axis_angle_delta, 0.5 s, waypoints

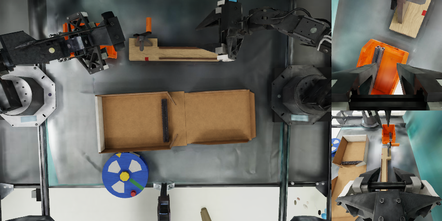R 161 -105 168, 0 78 -62, 100 0 0, 44. L 151 186 146, 27 -17 -95, -92 -33 -21, 29. Camera -22 5 864, -3 -1 -100, 0 -100 1

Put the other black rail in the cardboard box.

right position: 0.0 0.0 0.0; gripper: 4.5
left position: 2.8 1.8 -2.9; rotation: 0.39 -0.45 -0.80 15.1; gripper: 2.9
